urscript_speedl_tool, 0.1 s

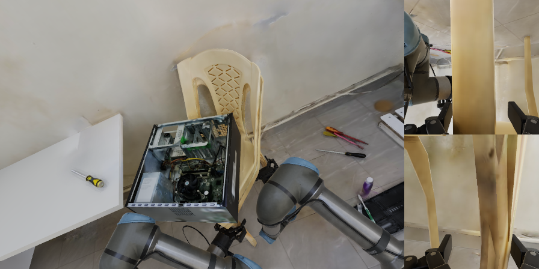R -76 1084 699, -27 8 96, 95 -13 28, 77. L -223 1064 397, 51 27 82, -86 10 50, 76. Camera 1349, -27 71 65, 94 35 0

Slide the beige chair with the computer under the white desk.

speedl(in_tool([0.001, -0.009, -0.003, 0.00, 0.00, 0.00]), a=5) # right
rq_move(32) # right
speedl(in_tool([-0.002, 0.007, -0.004, 0.00, 0.00, 0.00]), a=5) # left
rq_move(33) # left
